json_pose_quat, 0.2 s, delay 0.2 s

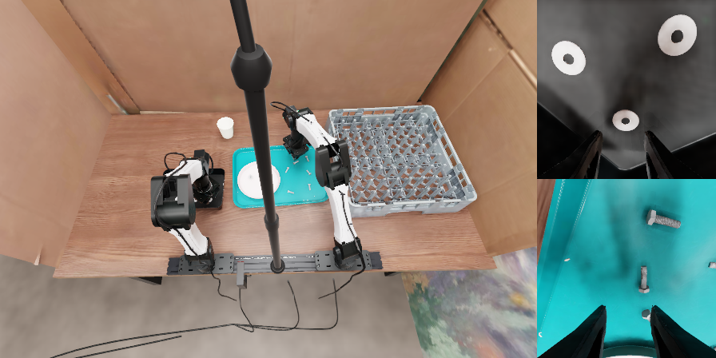R 449 -97 56, 1 5 -100, -85 -52 -4, 33. L 261 262 26, -4 0 -100, 78 -62 -3, 31. Camera -187 10 989, 49 0 -87, -2 -100 -2
{"right": {"position": [0.449, -0.097, 0.056], "rotation": [0.024, -0.873, 0.487, 0.006], "gripper": 0.033}, "left": {"position": [0.261, 0.262, 0.026], "rotation": [0.007, -0.901, -0.434, 0.017], "gripper": 0.031}}

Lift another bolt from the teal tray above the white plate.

{"right": {"position": [0.439, -0.100, 0.035], "rotation": [-0.005, -0.873, 0.487, 0.009], "gripper": 0.034}, "left": {"position": [0.263, 0.265, 0.028], "rotation": [0.005, -0.900, -0.436, 0.010], "gripper": 0.032}}
